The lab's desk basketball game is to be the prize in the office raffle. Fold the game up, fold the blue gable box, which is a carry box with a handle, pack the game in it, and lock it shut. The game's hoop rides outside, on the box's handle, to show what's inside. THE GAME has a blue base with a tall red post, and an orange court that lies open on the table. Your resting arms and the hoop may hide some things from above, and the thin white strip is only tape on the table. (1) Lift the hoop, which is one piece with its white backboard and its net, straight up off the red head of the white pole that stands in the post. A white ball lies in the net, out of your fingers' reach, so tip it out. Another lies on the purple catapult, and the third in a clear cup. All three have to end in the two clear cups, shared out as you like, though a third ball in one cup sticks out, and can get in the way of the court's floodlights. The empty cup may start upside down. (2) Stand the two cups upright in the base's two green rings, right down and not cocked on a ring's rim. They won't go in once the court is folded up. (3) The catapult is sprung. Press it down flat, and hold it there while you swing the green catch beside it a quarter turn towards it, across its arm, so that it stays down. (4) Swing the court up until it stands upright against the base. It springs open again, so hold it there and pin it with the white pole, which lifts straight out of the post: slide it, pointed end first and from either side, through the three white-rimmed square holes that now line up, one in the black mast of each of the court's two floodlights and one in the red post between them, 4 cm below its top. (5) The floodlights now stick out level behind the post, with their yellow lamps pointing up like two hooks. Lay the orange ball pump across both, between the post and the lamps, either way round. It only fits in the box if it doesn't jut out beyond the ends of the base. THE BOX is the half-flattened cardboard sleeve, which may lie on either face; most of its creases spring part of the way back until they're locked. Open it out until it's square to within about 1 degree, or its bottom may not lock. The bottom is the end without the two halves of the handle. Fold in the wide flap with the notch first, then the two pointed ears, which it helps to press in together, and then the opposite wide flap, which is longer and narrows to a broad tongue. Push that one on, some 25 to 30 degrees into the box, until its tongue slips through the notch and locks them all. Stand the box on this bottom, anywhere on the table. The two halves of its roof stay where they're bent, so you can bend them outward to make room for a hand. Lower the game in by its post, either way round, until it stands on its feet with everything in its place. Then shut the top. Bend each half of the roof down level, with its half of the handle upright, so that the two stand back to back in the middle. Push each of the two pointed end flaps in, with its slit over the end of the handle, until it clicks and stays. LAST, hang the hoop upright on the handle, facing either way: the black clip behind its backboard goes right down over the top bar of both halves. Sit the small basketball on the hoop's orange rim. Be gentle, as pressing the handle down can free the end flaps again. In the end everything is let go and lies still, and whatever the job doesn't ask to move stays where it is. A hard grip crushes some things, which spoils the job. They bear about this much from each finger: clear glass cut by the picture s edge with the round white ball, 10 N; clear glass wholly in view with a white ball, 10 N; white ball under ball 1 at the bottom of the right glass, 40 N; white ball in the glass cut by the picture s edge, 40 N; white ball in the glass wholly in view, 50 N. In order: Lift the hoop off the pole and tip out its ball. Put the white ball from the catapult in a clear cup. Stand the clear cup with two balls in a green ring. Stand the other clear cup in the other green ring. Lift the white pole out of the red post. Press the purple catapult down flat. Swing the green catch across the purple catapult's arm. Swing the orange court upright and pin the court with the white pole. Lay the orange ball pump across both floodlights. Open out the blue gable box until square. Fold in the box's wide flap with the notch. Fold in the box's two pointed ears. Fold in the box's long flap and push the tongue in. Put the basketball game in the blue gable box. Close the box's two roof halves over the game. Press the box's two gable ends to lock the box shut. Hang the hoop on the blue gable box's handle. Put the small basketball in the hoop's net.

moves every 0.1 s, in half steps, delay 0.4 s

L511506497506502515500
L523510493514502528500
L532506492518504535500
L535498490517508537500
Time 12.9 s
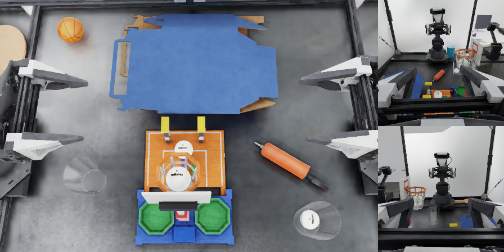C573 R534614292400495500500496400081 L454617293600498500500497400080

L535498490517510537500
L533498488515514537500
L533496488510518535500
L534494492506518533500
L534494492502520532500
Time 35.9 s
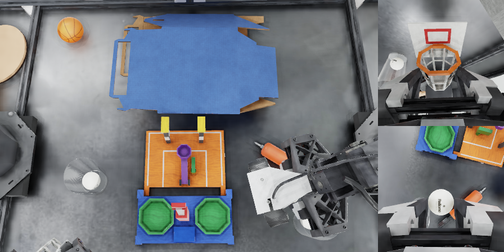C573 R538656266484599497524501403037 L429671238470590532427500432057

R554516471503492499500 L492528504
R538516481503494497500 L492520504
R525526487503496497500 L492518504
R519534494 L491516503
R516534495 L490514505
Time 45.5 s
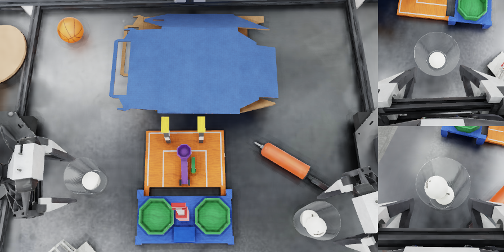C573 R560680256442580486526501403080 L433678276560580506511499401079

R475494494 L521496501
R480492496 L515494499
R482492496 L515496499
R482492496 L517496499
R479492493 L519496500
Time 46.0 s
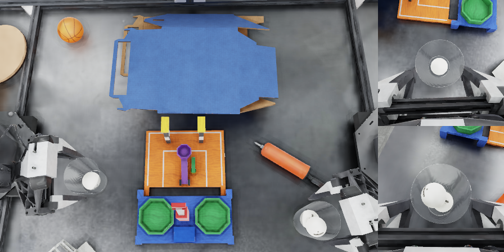C573 R556681256443581486525501403080 L436679277559580506512499401079

R482492496 L515496499
R486492498 L509496499
R490492499 L509494499
R492492498 L507494498
R492492498 L505496497
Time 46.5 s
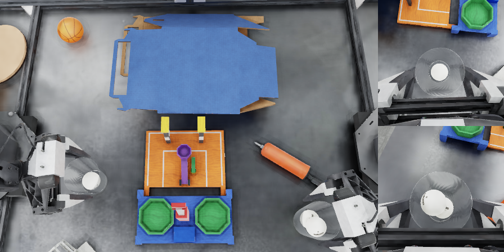C573 R554681255443581486525501403080 L439679278559580506512499401079

R492492499 L503496497
R494494498 L503496497
R496496499 L501494496
R498496499497500501495 L503496499
R498496499497500501495 L503494497
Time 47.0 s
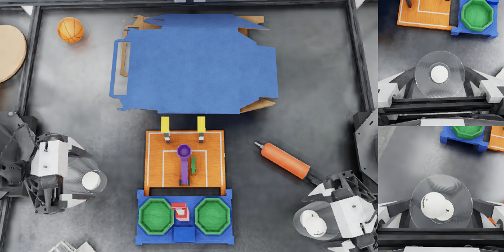C573 R553680255443581486525501403080 L440679278559580506511499401079

L501496498
hold
hold
hold
L500500500500502500495
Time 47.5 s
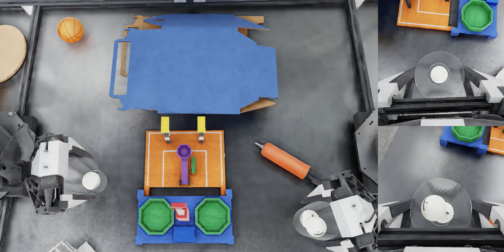C573 R552680255442580485525501403076 L440679278559580506511499401079

L500500500500502500495
hold
hold
hold
hold
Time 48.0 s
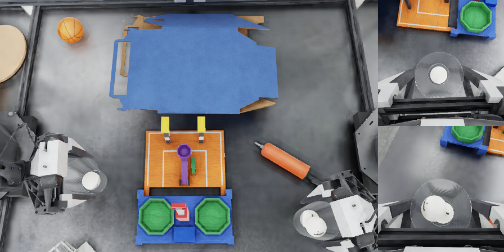C573 R552679254442580485525500403076 L440679277560580505511499401075

R502502501501500498495
R502502501501500498495
hold
hold
hold
R500502500502500501495 L498502499500500500495
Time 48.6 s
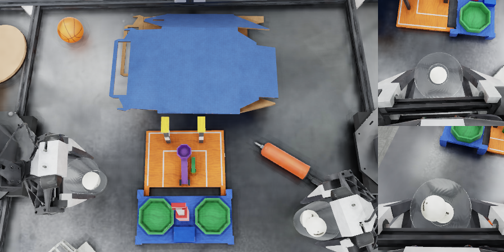C573 R552680255442580485525500403073 L441678277560580505511499401074

R500502500502500501508 L497502501500500500495
hold
hold
hold
hold
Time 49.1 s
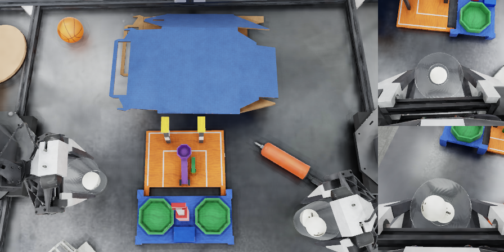C573 R552680255442580485525500403073 L441678277560580505511499401072

hold
hold
hold
hold
hold
R500468500 L500474500
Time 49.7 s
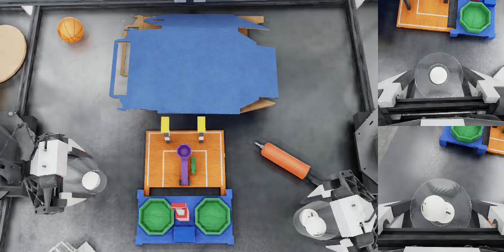C573 R552680255442580486525501403073 L440678278560580505511498401072

R498438499 L502446501
R489420496495502503500 L510426495499498497500
R480418496492506504500 L519418487496498494500
R454434500492510510500 L535430478497502489500
R429450504493514515500 L547440467499504485500
R436466502494510513500 L542456468498506487500
R432476501494510513500 L550468462500506487500
R422478500495510515500 L563472455499506483500
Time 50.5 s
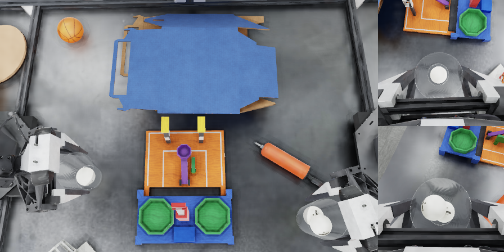C573 R551669255442580487525503403073 L440669278559580507511500401072

R419480503495512515500 L564474452500508481500
R417480504496510518500 L565474450500510481500
R413478503496510518500 L569472449501512479500
R418478505497510516500 L567474450500510481500
R417478504496510518500 L567474450502510482500
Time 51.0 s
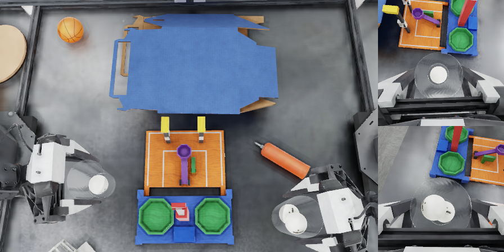C573 R537665256434575491517503401073 L449664272566575506510499400072

R412478505498510518500 L569476451502510482500
R418476505499508516500 L564476454500510481500
R427486503499506515500 L556486464501508485500
R437494505498506512500 L550492470500506487500
R446494505499504510500 L545496479501504490500
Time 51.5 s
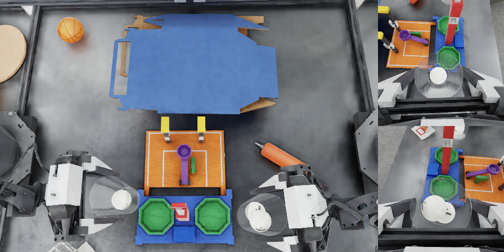C573 R518663258426567497506502400073 L463662263575566503505499400072

R460490506499504508500 L535492484501504492500
R470492503498502508500 L530492491500502494500
R474496502498502506500 L528494492
R476498503 L527494496
R478494503 L525494495
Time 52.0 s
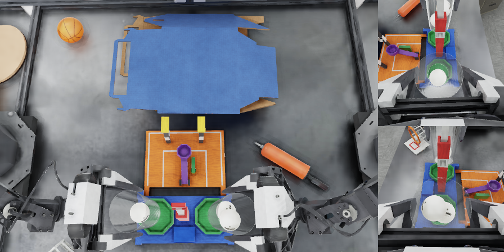C573 R507665258422563500502503400073 L471664258578562500501499400072

R480494504 L525492495
R480494504 L525492495
R479492501 L524490497
R482488505 L520488496
R486484504 L516486495
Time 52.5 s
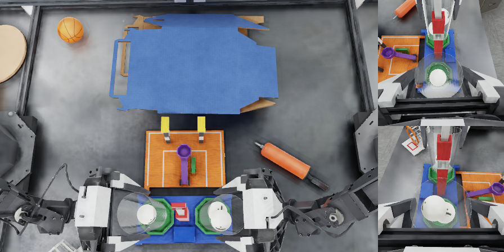C573 R504668258422562500502503400073 L473666258578562500500499400072

R490482505 L515482494
R491482503 L514480496
R492482504 L514480496
R492482504 L514480496
R492482504 L511484497
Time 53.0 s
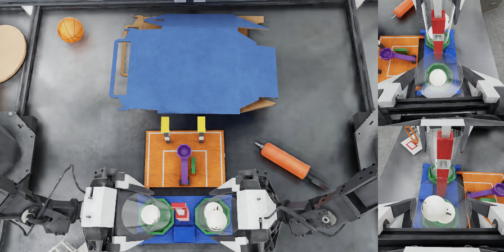C573 R502670258422562500502503400073 L475668258578562500500499400072

R496484501 L507488498
R496486501 L503494499
R498490499 L502496501
R500496500
L500496500
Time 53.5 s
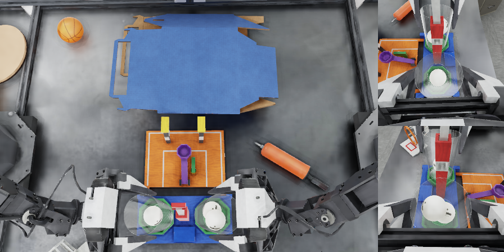C573 R502669259421562500501503400073 L476667257579561499500498400072

hold
hold
hold
L500500500
R499504502 L500502500
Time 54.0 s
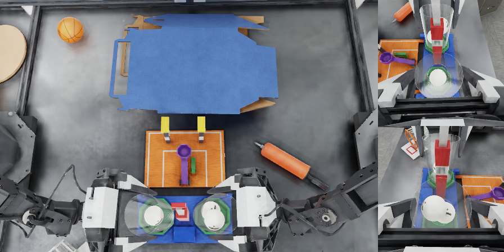C573 R501668258421561500501502400073 L476666257580560499500499400072

R499504502 L500504500
R499506504499502497500 L499506502
R501510503 L499510504
R501512503 L499518504
R502516501 L495522503
R502522501 L492528506
R508524501 L487526506504500506500
R515524505504500495500 L479528506504500508500
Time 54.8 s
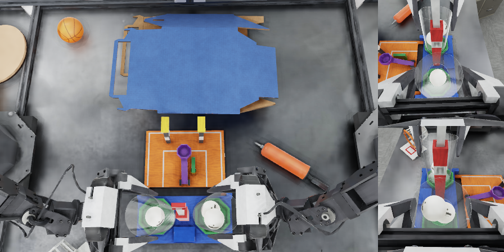C573 R501668259421561500500501400073 L477666257581559499500497400072

R520522502504498495500 L475526506504500508500
R523520501502498494500 L472524503504502508500
R521516501502500492500 L477520501503502511500
R520512496501498492500 L483516501504502514500
R512512496500498487500 L496516501502502520500
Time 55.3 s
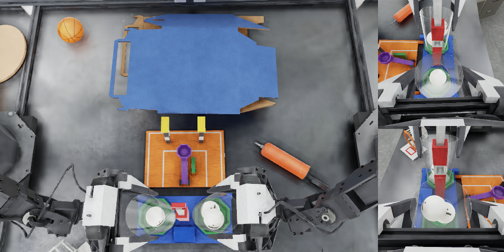C573 R502669259421561500500501400073 L476667258580559499502496400072

R504514495500498481500 L506512500499500523500
R497516497499500479500 L515512501496498524500
R490514499496502480500 L515516501496496526500
R492514499496504486500 L508518501496496518500
R492516498497504484500 L507518498497496516500
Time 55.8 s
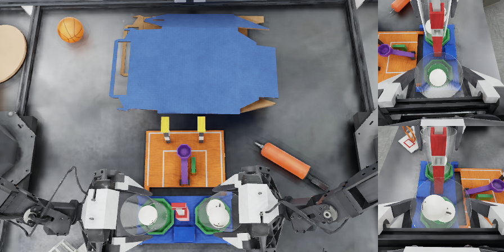C573 R504670259424565501501502400073 L474670257575567500500500400072

R492520499498502480500 L507520498498500518500
R488520498499502479500 L506518500499500515500
R489522501498504480500 L504514499497498510500
R492518499496504486500 L503510499
R495516503497504491500 L501510498
